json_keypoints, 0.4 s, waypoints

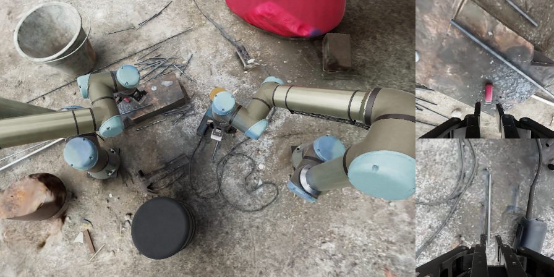R 125 -72 78, 2 0 -100, 31 95 1, 17. L 293 368 115, 23 39 -89, -83 55 3, 25. Camera -207 -18 1082, 28 0 -96, -1 -100 -1
{"right": {"points": [122.8, -72.2, 198.2, 119.2, -89.6, 78.1, 130.8, -54.7, 78.4]}, "left": {"points": [265.7, 321.1, 222.0, 274.6, 380.3, 115.6, 312.1, 355.5, 114.5]}}

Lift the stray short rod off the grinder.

{"right": {"points": [122.8, -72.3, 198.2, 119.2, -89.7, 78.1, 130.9, -54.6, 78.4]}, "left": {"points": [381.3, 396.7, 217.5, 362.7, 427.5, 98.5, 418.5, 394.0, 98.9]}}
